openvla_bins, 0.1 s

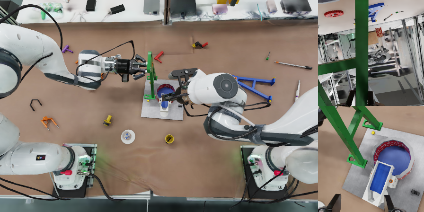R 56 -40 743, -36 3 93, 92 -18 36, 58. L -41 -194 799, 99 8 -7, 9 -99 14, 16. Camera 930, -3 -33 -94

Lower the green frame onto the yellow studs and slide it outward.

128 128 128 128 128 128 177 128 129 131 128 128 128 0
